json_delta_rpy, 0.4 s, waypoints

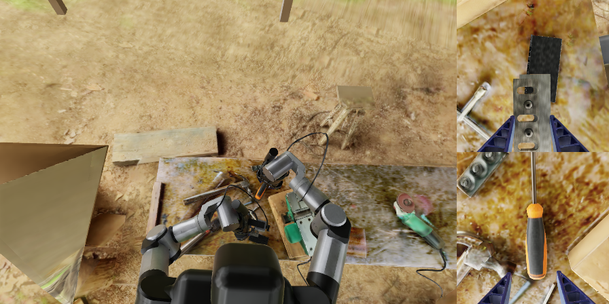R 488 -147 100, 13 5 -99, -48 -87 -11, 44. L 274 -75 74, -8 -42 -90, -98 19 0, 35. Camera 73 20 1327, 43 1 -91, 4 -100 1

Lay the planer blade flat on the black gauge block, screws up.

{"right": {"position": {"x": 0.8, "y": -0.7, "z": -0.2}, "rotation": {"roll": 0.1, "pitch": 0.1, "yaw": -0.3}, "grip": 0.43}, "left": {"position": {"x": -8.1, "y": -10.6, "z": 0.0}, "rotation": {"roll": 0.0, "pitch": -0.2, "yaw": -5.1}, "grip": 0.00}}
